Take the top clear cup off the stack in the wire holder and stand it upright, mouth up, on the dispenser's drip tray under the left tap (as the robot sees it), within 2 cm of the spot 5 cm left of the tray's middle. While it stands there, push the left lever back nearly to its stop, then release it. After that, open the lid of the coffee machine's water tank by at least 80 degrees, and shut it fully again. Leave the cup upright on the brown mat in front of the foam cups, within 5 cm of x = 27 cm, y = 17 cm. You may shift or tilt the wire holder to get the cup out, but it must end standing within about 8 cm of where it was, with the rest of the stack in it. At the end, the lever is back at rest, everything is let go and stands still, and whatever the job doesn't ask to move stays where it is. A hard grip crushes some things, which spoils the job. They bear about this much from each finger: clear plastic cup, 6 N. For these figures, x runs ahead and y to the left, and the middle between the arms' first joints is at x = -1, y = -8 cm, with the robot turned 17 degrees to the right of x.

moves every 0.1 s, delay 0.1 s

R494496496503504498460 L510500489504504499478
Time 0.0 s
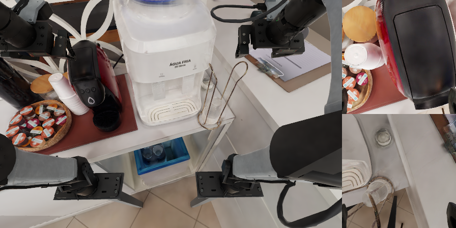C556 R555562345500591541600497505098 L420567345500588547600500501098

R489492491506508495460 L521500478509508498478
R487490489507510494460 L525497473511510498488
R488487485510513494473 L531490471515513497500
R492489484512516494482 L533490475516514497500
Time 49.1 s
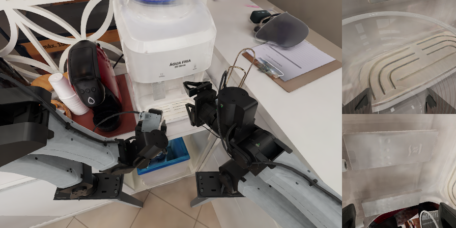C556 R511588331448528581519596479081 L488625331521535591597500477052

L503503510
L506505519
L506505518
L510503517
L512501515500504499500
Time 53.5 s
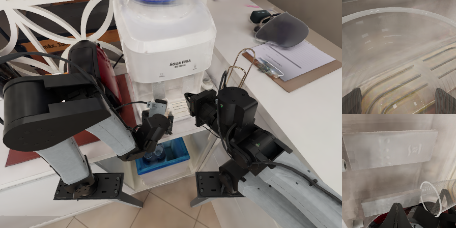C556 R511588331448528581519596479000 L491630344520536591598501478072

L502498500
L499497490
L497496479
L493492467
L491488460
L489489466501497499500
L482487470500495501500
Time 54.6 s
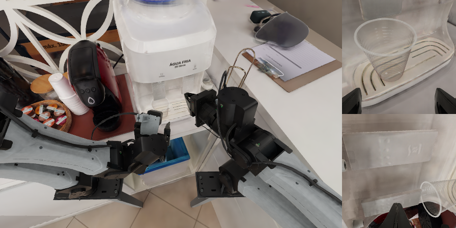C556 R511588331448528581519596479000 L489617323528533590596494472072

L467476480499497509500
L474481487499497508500
L472480489500497508500
L469478489500497509500
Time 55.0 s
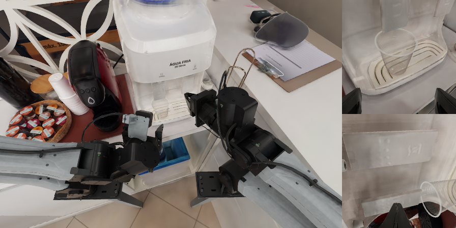C556 R511588331448528581519596479000 L483609318528536589596495472072

L469468486500498507500
L474473491501498505500
R487503500 L470474496501497506500
R475506500500501500500 L465475500501497508500
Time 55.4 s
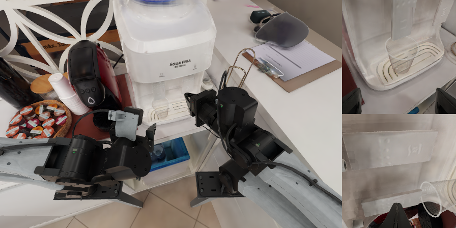C556 R511589332449528581519596479000 L478601314529538588596495471072

R464508501501502500500 L464466499500497506500
R477504504502506502500 L471471499500498504500
R486500511503509504500 L470472499500498505500
R489498514504510506500 L468473500500499507500
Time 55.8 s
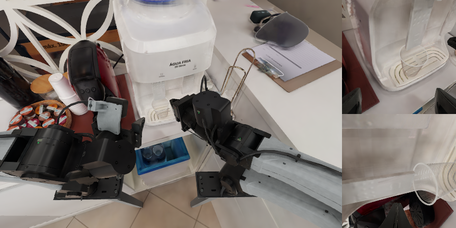C556 R499594331447534578526594477000 L470591313527539588596495473072

R484500514504508506500 L465465500500499506500
R485500509503505505500 L471472500500499504500
R489499511503504505500 L470476501499500505500
R491495513504504506500 L467476503499500506500
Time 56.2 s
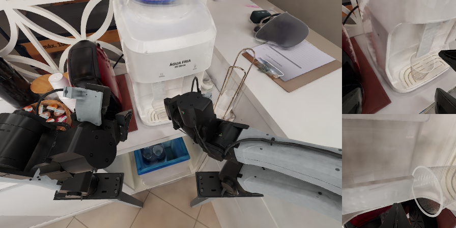C556 R494597334450533580525594476000 L464582313526540588596496473072

R488497516503503506500 L463468504498500505500
R491497512502503505500 L472477503499501505500
R493491511503502506500 L472484507499503507500
R494485512504502506500 L470488512498504508500
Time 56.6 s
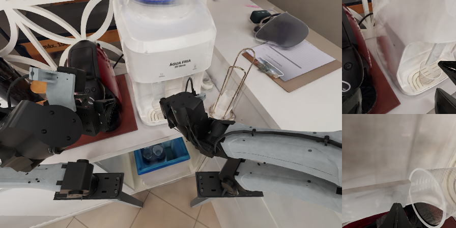C556 R491600337451534580525594476000 L454574315524542588597495476072

R494487514503502506500 L470483515498506506500
R494490510502501504500 L495482508501516505500
R496492506502500504500 L525483502503528504500
R496492506502500504500 L525476507505531502500
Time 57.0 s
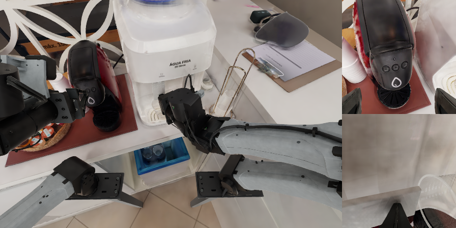C556 R490599340452532581523594477000 L437573320506549587600498495072

R495492509502500504500 L512472513505526500500
R495491512502500503500 L493468521505519500500
R495491510502500503500 L511475516505526500500
R495490510503500503500 L516479516505529500500
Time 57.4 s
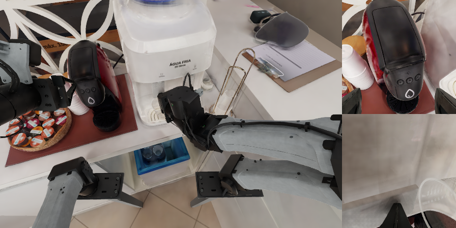C556 R489599342451532581523594476000 L430567326509550586599498490072

R495491511503500503500 L508480517505523500500
R494491513503500503500 L491477522504516500500
R495490510503500503500 L495483517503512500500
R496489506503500503500 L495488519503511500500
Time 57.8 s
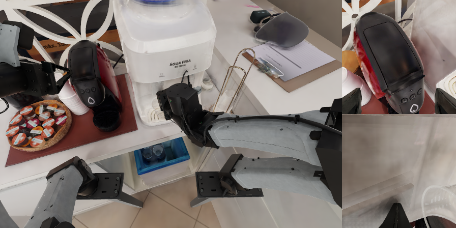C556 R488600345451533581523594476000 L426564334524551583597497475072

R497489504503500503500 L494490521503511500500
R497489503503500503500 L486487528503510501500
R498489503503500503500 L488488524503508501500
R498489503503500503500 L487491526503507501500
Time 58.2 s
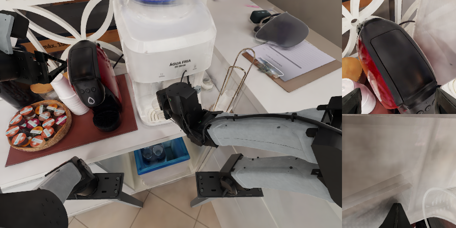C556 R488600345451533581523594476000 L421564341529552580595496469072

R498489503503500503500 L486489527503507501500
R498490503503500503500 L482484532505508502500
R498492502502500502500 L487486526504507501500
R499492502502501502500 L488493526503507501500
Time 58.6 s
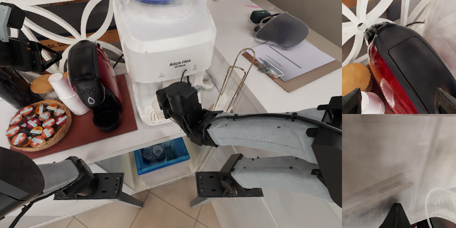C556 R488599345451532581522595476000 L414565350532554578594495465072

R498492502502501502500 L489492527504507501500
R499492502502500502500 L484493534504508501500
R499492502502500502500 L491495525503507500500
R499492502502500502500 L494500525504508500500
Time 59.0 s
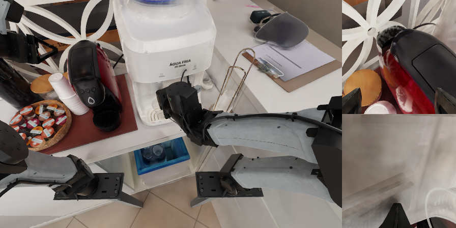C556 R488599345451532581522595476000 L407567359534556576592496462072

R498492502502500502500 L497504527504510499500
R499493502502500502500 L495507532505511499500
R499493502502500502500 L497506527504509499500
R499493502502500502500 L502504523504509499500
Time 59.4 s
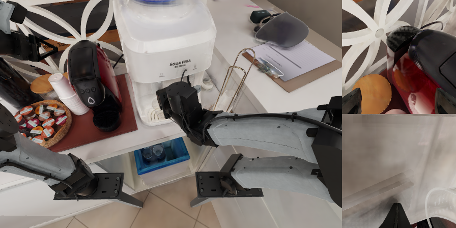C556 R488599345451532581522595476000 L402573367538556574590495457072

R499493502502500502500 L505498520506508500500
R499493502502500502500 L504496521506508499500
R498493502502500502500 L504499518504508498500
R498493502502500502500 L505498516504507498500
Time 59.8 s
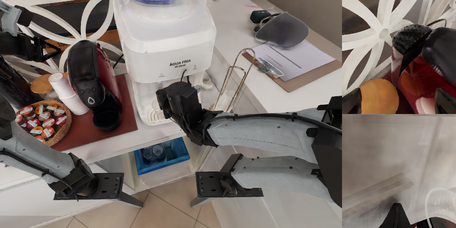C556 R488599345451532581522595476000 L400576372540556573589497454072

R499493502502500502500 L507497513504507498500
R499493502502500502500 L508496511504506498500
R499493502502500502500 L508495511504506498500
R499493502502500502500 L507496511503506498500
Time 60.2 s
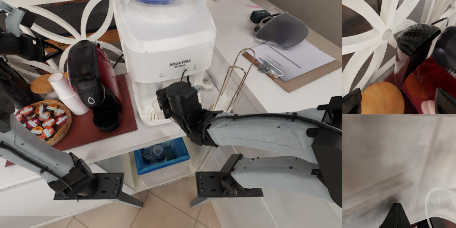C556 R488599345451532581522595476000 L399578374542556572587497452072

R499493502502500502500 L507496511503506498500
R499493502502500502500 L508495509503505497500
R499493502502500502500 L510494506503505497500
R499493502502500502500 L511492504503504497500
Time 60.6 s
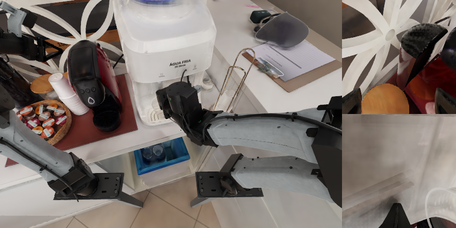C556 R488599345451532581522595476000 L398579376542556572587498450072

R499493502502500502500 L511492504503504497500
R498493502502500502500 L510492504503504497500
R499493502502500502500 L510493503502504497500
R499493502502500502500 L509494503502504497500
